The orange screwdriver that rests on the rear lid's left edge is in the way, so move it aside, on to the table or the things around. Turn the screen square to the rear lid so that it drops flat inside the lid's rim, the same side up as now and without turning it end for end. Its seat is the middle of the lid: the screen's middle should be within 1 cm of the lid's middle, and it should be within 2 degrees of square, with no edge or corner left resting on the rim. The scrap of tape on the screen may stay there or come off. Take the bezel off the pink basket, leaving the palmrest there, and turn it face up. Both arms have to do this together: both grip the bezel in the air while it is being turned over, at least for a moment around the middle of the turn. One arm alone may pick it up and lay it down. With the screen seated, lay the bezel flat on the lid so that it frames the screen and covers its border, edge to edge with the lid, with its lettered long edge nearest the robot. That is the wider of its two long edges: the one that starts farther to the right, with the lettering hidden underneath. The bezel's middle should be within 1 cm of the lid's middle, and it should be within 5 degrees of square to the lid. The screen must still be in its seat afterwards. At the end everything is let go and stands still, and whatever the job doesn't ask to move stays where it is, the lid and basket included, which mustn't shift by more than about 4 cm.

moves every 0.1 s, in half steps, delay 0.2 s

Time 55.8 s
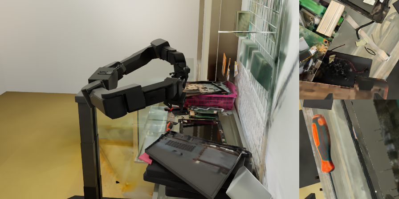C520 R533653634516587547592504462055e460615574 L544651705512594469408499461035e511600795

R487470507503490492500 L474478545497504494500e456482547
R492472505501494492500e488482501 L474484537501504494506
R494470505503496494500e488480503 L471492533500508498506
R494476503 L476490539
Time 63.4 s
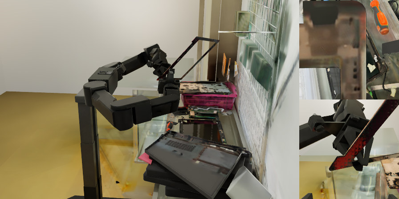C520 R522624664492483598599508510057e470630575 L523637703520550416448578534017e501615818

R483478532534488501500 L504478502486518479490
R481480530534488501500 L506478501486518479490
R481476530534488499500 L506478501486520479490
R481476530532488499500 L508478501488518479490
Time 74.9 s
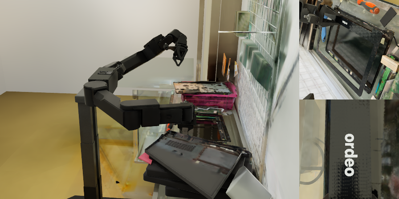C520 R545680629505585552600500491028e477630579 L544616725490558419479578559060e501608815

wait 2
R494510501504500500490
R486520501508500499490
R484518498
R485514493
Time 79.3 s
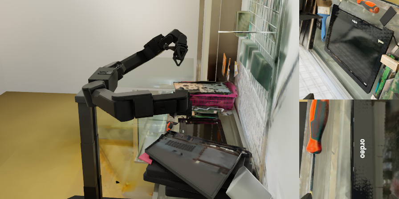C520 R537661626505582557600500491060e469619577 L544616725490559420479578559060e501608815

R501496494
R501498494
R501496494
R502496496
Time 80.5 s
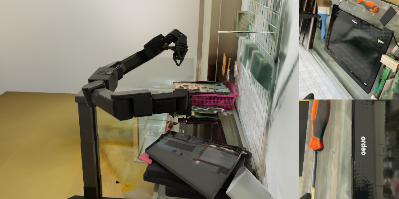C520 R537660625505583556600500490060e469618576 L544616725490559420479578559060e501608815

hold
hold
hold
hold
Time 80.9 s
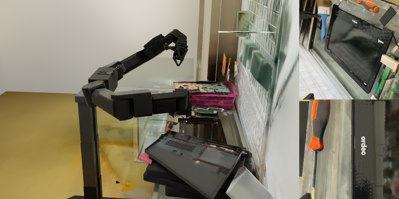C520 R537660625505583556600500490060e469618576 L544616725490559420479578559060e501608815

hold
hold
hold
hold
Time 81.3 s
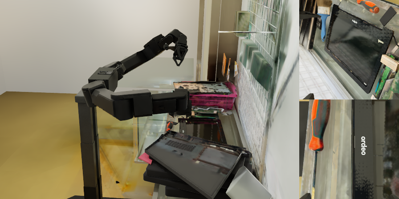C520 R537660625505583556600500490060e469618576 L544616725490559420479578559060e501608815

done
